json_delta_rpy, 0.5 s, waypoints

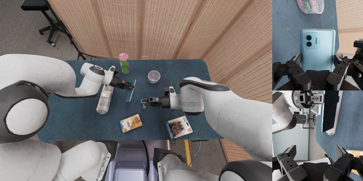R 341 -14 205, -11 96 -26, 8 -25 -97, 85. L 456 91 145, -4 -84 -53, -14 -53 84, 71. Camera 149 0 854, 38 6 -92, 15 -99 -1

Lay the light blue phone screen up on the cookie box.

{"right": {"position": {"x": 3.7, "y": 32.9, "z": 13.5}, "rotation": {"roll": 13.8, "pitch": 3.9, "yaw": -2.3}}, "left": {"position": {"x": -69.2, "y": 10.1, "z": 54.6}, "rotation": {"roll": -22.3, "pitch": 5.0, "yaw": 7.1}, "grip": 0.37}}
